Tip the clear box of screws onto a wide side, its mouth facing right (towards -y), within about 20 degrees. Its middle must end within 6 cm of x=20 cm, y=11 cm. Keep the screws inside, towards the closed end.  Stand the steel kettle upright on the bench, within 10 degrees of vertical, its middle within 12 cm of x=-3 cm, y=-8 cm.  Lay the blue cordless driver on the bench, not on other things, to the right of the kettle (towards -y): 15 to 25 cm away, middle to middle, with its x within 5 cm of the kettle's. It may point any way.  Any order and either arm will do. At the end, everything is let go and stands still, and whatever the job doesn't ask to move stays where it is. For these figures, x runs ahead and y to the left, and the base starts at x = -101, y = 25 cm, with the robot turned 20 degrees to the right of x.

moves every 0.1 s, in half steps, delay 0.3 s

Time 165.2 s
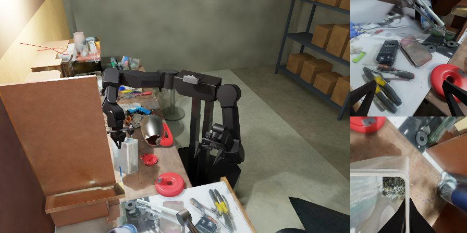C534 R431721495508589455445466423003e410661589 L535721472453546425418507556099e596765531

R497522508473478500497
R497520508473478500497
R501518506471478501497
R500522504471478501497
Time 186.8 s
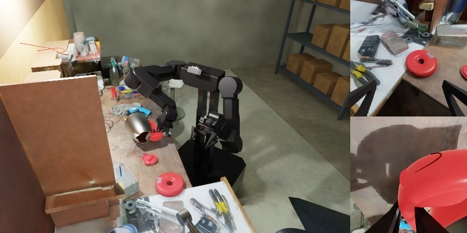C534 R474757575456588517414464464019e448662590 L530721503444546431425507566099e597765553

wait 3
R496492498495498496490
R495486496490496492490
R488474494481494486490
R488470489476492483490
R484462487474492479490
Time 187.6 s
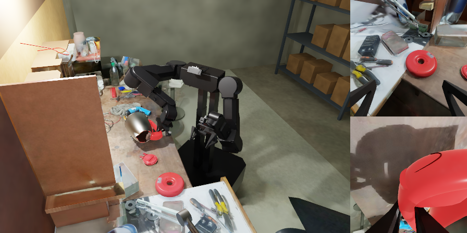C534 R474755575457589515414464465019e446661592 L530721503444546431425507566099e597765554

R484460487470490477490
R483458485467490477490e425512603
R482460488470492477490e427524606
R487470487470492474490
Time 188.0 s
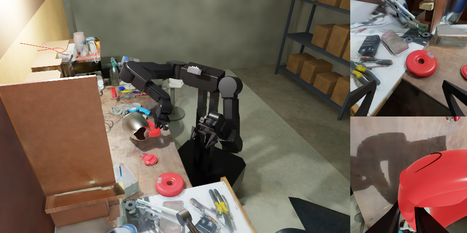C534 R471750573469595500411471465019e436658605 L530721503444546431425507566099e597765554

R489480491473490475490
R488480489471490476490
R484476487470492477490e461542595
R481476486470494477490e467544593
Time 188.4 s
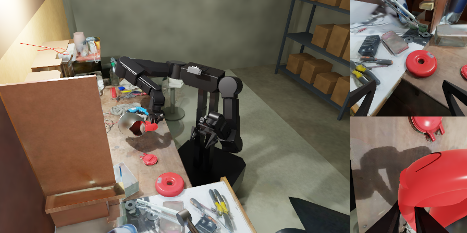C534 R467742571483596480409477466019e424659623 L530721503444546431425507566099e597765554

R483480482469494473490
R480486485471494476490
R468484478470496477490
R463488477470498477490
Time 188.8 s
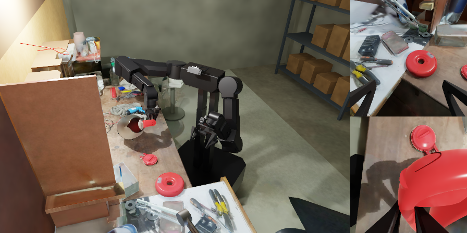C534 R466737569502592460409486462019e417665642 L530721503444546431425507566099e597765553

R460492477471498479490
R463496477471498479490
R463498477471498479490
R462506480473498478490
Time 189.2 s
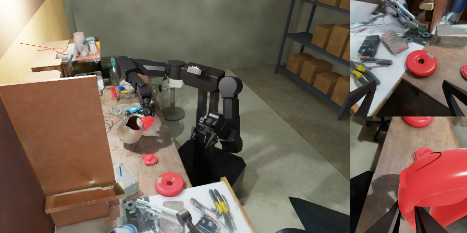C534 R464733567525577442411495456019e414671658 L530721503444546431425507566099e597765553

R460514481473498478490
R459526482474498479490
R459532482474498479490
R461538483474498479490e497552495
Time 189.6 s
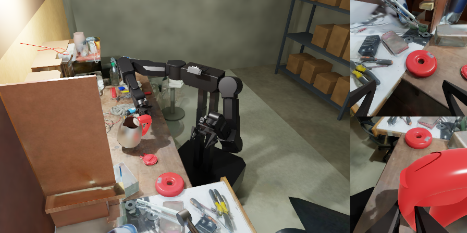C534 R462732564541558430413501451019e413676664 L530721503444546431425507566099e597765553

R463540484476496480490e497554488
R467540484481498484490
R473542485489502491490
R489528484490498492490
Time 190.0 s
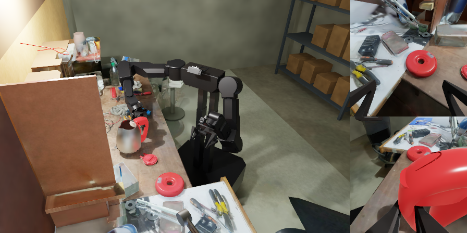C534 R458735562551538423416504446019e413682665 L530721503444546431425507566099e597765553

R502522489494496495490
R503520491
R504518492
R502518492496498498490
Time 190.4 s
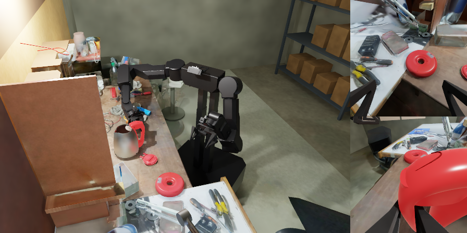C534 R452742561554526420416506445019e412689663 L530721503444546431425507566099e597765553

R503516493
R504518495
R505518494
R505516494499498498525
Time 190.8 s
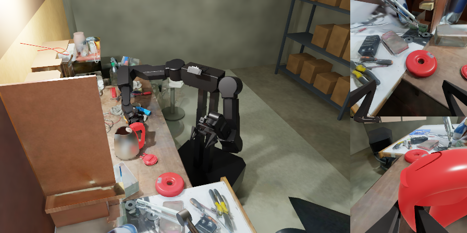C534 R453745561555524420417506445019e412690662 L530721503444546431425507566099e597765553

R507516495499498498525
R506514498500498500522
R507524503504498499505
R507524503
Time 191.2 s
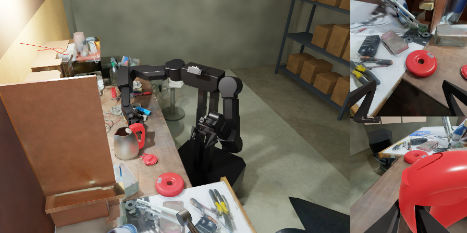C534 R452745560555522420417505444029e412691661 L530721503444546431425507566099e597765553

R507522503
R507524503
R507524503
R507524503
R507524503
R507524503
R505524504
R502516503
R499508503
